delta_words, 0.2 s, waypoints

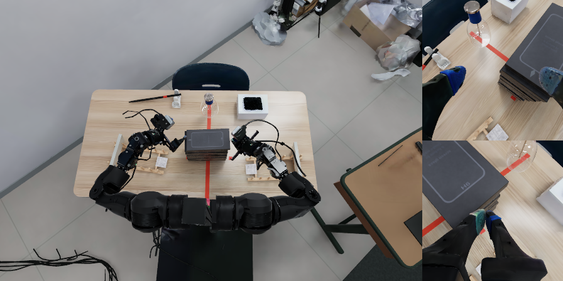R 85 1015 356, -54 67 51, 68 -1 73, 0. L -151 969 393, 65 56 51, 62 1 -79, 95. Camera 1210, -1 94 33, 100 1 0

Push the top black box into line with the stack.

R left 2 up 35 away 19 tipaway 0 open 52 L right 0 tipaway 0 open 1
